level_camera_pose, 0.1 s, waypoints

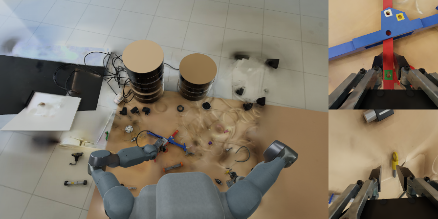R 487 1483 107, -7 95 31, -48 -30 83, 30. L 3 1487 341, 35 86 37, 75 -2 -66, 18. Camera 1517, 0 92 40, 100 0 0
R622871277493595531452470583030 L501872335535586537575498434018

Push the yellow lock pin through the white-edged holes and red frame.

R621871277493595531453469583031 L501874335535586537575498433000
